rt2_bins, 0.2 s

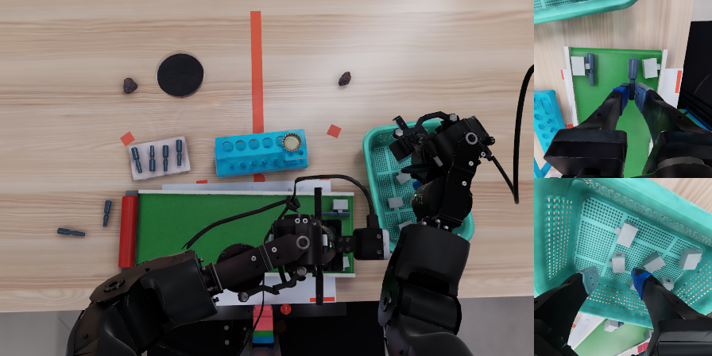R 299 -255 49, 2 -1 -100, -87 -49 -1, 40. L 177 -107 80, -1 -34 -94, -100 3 0, 7. Camera 159 3 856, 16 -2 -99, -3 -100 1

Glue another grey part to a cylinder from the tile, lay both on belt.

0 128 128 127 128 128 128 141 128 128 128 128 128 128 255
